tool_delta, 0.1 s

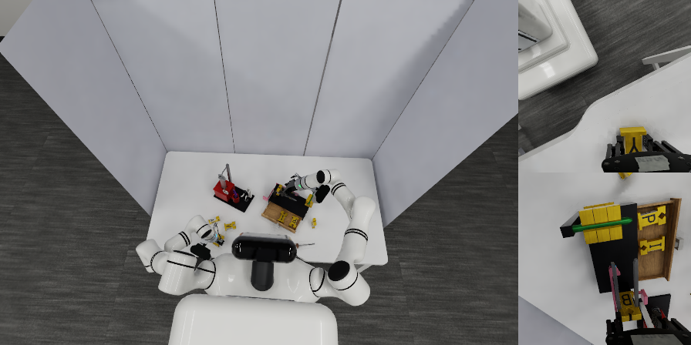R 123 1288 621, -44 86 26, -58 -5 -81, 50. L -207 1442 408, 6 99 12, -89 0 46, 36. Camera 1458, 0 88 48, 100 0 0

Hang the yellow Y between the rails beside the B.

R488526498505513529501 L499500500500500500501
